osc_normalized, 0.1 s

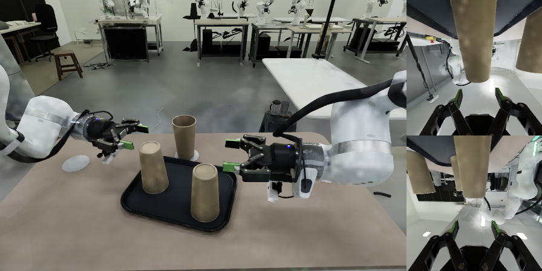R 350 -85 228, 16 99 -2, -99 16 0, 87. L 472 149 195, -30 -96 -1, 96 -30 0, 87. Camera -85 -31 577, 83 -1 -56, -1 -100 0

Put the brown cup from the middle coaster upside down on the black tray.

[-0.001, -0.003, -0.006, -0.008, -0.013, -0.001, -1.00, 0.001, 0.005, 0.007, 0.000, 0.000, 0.000, -1.00]
